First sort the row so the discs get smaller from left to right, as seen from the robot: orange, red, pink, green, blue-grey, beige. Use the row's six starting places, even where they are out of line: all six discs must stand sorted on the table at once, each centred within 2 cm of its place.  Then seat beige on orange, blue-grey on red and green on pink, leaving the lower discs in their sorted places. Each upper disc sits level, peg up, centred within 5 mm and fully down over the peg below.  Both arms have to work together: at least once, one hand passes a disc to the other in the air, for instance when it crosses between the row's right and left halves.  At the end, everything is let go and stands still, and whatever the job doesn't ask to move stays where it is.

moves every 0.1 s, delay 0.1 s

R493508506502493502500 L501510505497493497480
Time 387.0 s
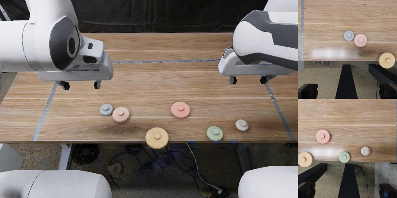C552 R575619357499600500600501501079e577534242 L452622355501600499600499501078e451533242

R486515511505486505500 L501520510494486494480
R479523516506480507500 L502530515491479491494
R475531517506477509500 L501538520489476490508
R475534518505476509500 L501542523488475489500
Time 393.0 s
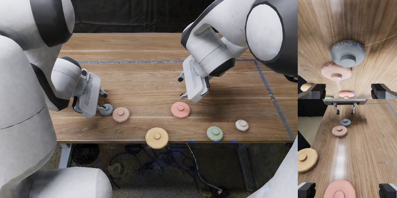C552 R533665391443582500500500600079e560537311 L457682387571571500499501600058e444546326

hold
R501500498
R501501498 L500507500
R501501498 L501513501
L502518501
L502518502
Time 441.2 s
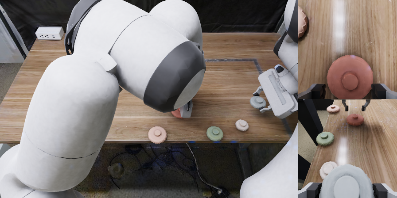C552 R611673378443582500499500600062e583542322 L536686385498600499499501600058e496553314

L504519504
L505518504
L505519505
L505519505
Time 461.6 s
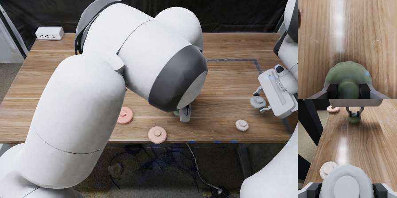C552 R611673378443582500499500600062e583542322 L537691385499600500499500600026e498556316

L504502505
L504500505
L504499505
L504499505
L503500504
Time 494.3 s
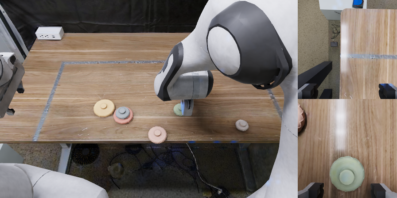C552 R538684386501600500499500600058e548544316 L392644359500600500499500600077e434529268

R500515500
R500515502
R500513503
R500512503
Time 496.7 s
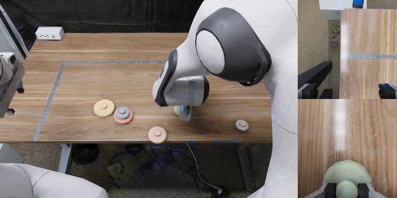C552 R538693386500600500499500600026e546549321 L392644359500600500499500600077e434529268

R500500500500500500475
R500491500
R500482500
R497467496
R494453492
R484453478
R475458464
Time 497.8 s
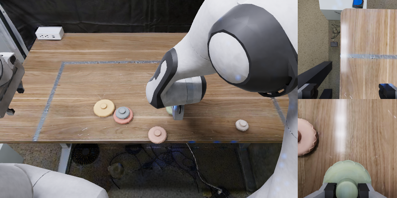C552 R527682379500600501499499600026e547542311 L392644359500600500499500600077e434529268

R478491457
R478493458
R479494460
R485493468
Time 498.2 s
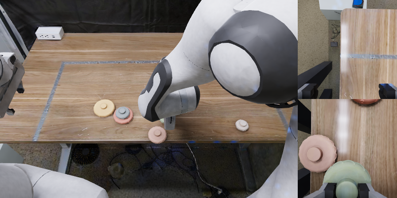C552 R519683369500600500499500600026e545540307 L392644359500600500499500600077e434529268

R489494473
R492494477
R493495479
R494496480
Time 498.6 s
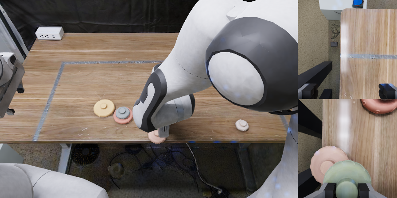C552 R514684363500600500498500600026e543540305 L392644359500600500499500600077e434529268

R494496481
R495497483
R496497484
R497498485
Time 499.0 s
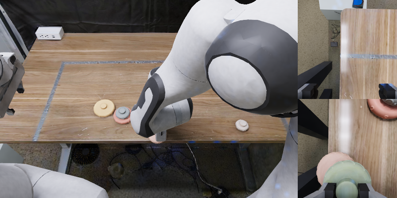C552 R511685359500600500498500600026e542541304 L392644359500600500499500600077e434529268

R497499485
R498498487
R499498489
R501497491
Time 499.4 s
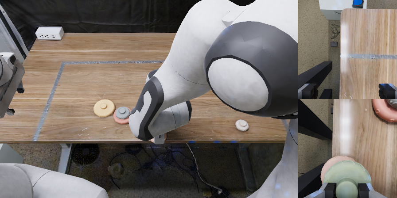C552 R510685357500600500498500600026e541541304 L392644359500600500499500600077e434529268

R502497493
R502497493
R502497493
R502497493
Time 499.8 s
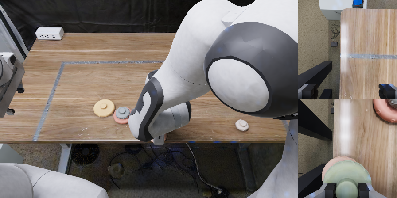C552 R510685357500600500499500600026e541541303 L392644359500600500499500600077e434529268

R501496495
R501496497
R502495500
R502495501
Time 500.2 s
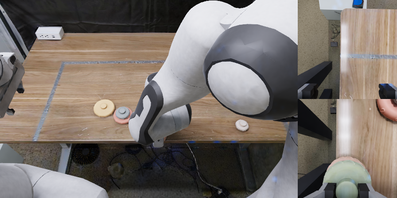C552 R510686355501600500500500600026e541540303 L392644359500600500499500600077e434529268

R502495501
R501496500
R500498499
hold
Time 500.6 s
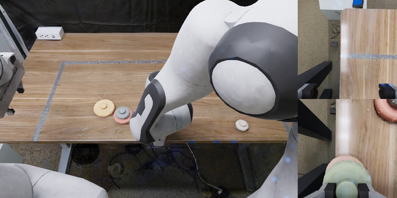C552 R510684356500600501499499600026e542540302 L392644359500600500499500600077e434529268

hold
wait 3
R499503500
R498504500
R497505501500503500490
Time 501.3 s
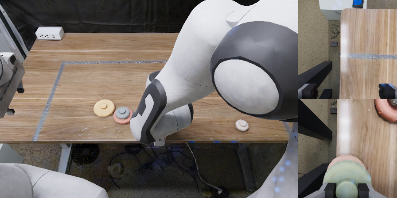C552 R510684355500600500499500600026e542539302 L392644359500600500499500600077e434529268

R497506501500506500490
R498507501500510500490
R498508501500512500490
R498509501500513500490
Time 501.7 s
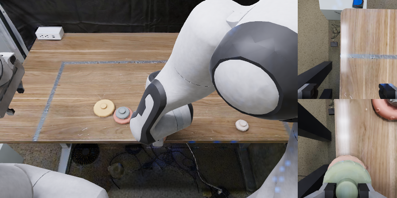C552 R510684355500600500505500600026e542539302 L392644359500600500499500600077e434529268

R498510501500514500490
R499512501500514500490
R499513500500514500490
R499514500500514500490
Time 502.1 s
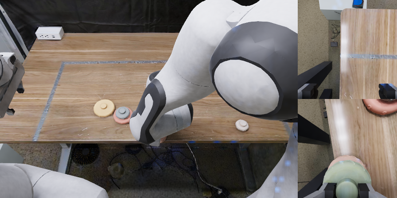C552 R510684355500600500520500598026e542540302 L392644359500600500499500600077e434529268

R498515500500514499490
R498516501500515499490
R498516502501515499490
R498515503501515499490
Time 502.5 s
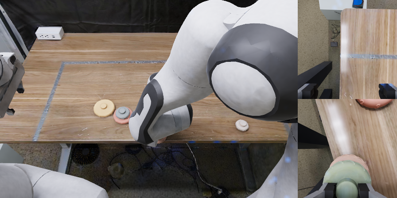C552 R511685354500600499532501595026e541540302 L392644359500600500499500600077e434529268

R497515505501514500490
R497514506502510500490
R497513507502506500490
R497513506502504499490
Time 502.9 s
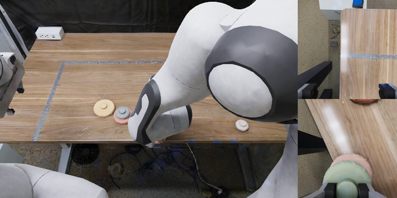C552 R511686354499600498542502591026e541540302 L392644359500600500499500600077e434529268

R497513506502503499490
R497513506502502499490
R497513506
R497513506
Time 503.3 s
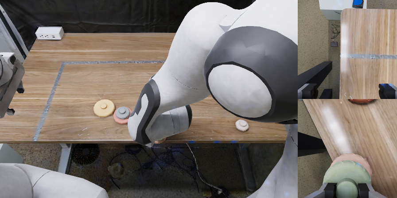C552 R511686354499600499544502590026e541540302 L392644359500600500499500600077e434529268

R497512506
R497506506
R497499506
R497492506
R497485505
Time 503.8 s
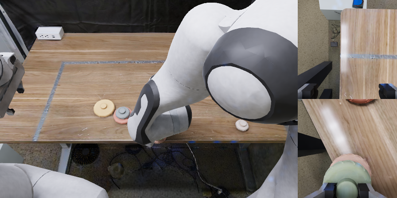C552 R510686354500600500545500589026e540540301 L392644359500600500499500600077e434529268

R498489503
R499494501
R499500500
hold
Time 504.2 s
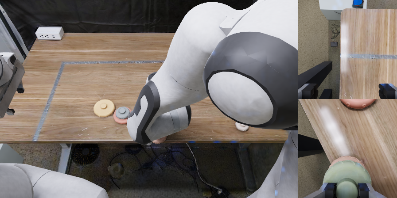C552 R510684355500600501545499589026e540540300 L392644359500600500499500600077e434529268

hold
hold
hold
hold
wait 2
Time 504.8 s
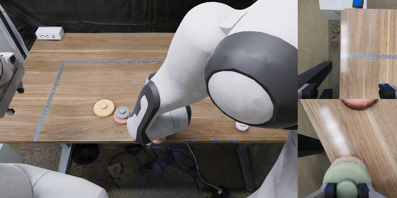C552 R510684355500600501545499589026e540540300 L392644359500600500499500600077e434529268

hold
hold
hold
hold
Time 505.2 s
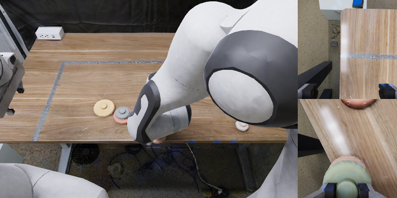C552 R510684355500600500545500589026e540540300 L392644359500600500499500600077e434529268

hold
hold
R500502501
R500504502
R500505502500497500490
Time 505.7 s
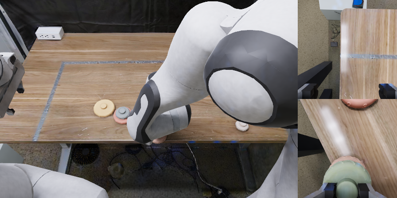C552 R510684355500600500545500590026e540540300 L392644359500600500499500600077e434529268

R500506501500494500490
R500507501500491500490
R500508501500490500490
R500508502501488500490
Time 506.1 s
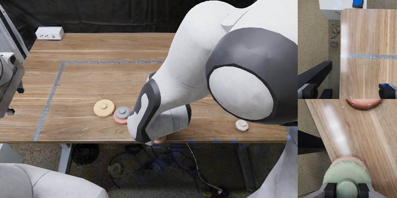C552 R510685355500600499538501592026e541540301 L392644359500600500499500600077e434529268

R500509502501488499490
R500509502502487499490
R500509502502487499490
R500509503502486499490
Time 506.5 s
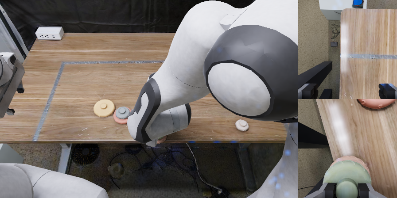C552 R510686355499600498525502597026e541541303 L392644359500600500499500600077e434529268

R501508503503486499490
R501509503503486499490
R500510503503486499490
R500510502503485499490
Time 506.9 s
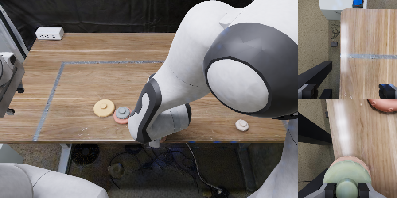C552 R510687355499600498514502599026e541541304 L392644359500600500499500600077e434529268

R500511502503485499490
R500509502502489499490
R500507502502493499490
R499506502502496500490
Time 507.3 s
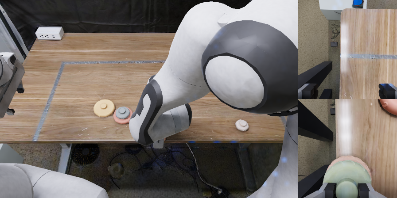C552 R510688355500600498502502600026e541542305 L392644359500600500499500600077e434529268

R499505502502498500490
R499505502502498500490
R499505502503498499490
R499505502503498499490
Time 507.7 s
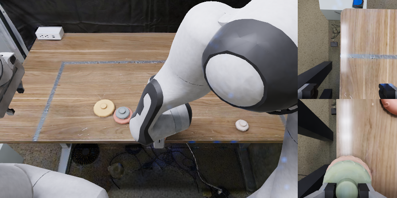C552 R510688355499600498501502600026e541542306 L392644359500600500499500600077e434529268

R499505502503498499490
R499503502503498499490
R499501502503498499490
R499501502503498499519
R499501502503499499519
R499501502503499499518
R499501502
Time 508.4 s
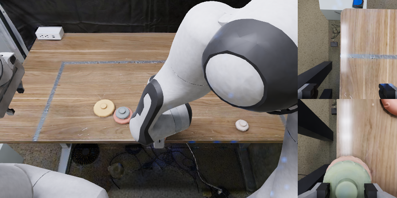C552 R510688355499600498500502600046e541542306 L392644359500600500499500600077e434529268

R500502501
R500502501
R500502501
R501502500
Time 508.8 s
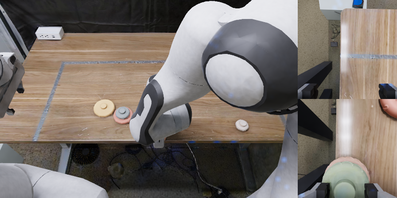C552 R510688355499600499499501600043e541542306 L392644359500600500499500600077e434529268

R502494499501500499515
R502485499500500500515
R502474498500500500509
R501463497
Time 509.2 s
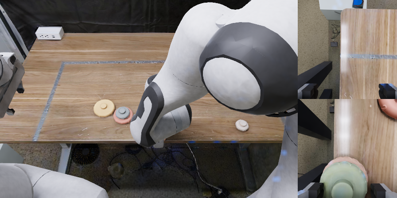C552 R510688356501600501499499600058e541541305 L392644359500600500499500600077e434529268

R515460497
R530461496497501502500
R535468494497501502500
R543478494497501502500
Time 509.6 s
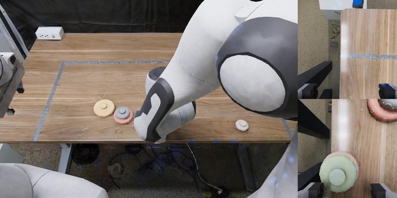C552 R513681359502600503499497600058e545538302 L392644359500600500499500600077e434529268

R546486494497500502500
R546491496497499502500
R549494498498498502500
R549494500499498503500
